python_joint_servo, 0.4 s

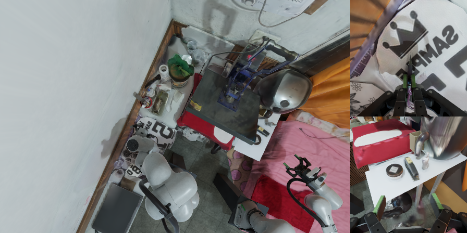R joints 64 -73 -103 -150 -21 152 -81, 477 -329 139, 43 78 -47, 87 -48 -1, 91. L joints 8 11 49 -156 -35 163 49, 178 665 15, 4 3 -100, 69 -73 1, 11. Camera 377 489 1319, 3 2 -100, 41 -91 0
right.servo_j([1.113, -1.272, -1.791, -2.610, -0.375, 2.659, -1.407])
right.gripper.move(0.091)
left.servo_j([0.143, 0.198, 0.860, -2.718, -0.619, 2.846, 0.855])
left.gripper.move(0.011)

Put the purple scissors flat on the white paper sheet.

left.servo_j([0.045, 0.096, 1.014, -2.743, -0.375, 2.826, 0.685])
left.gripper.move(0.000)
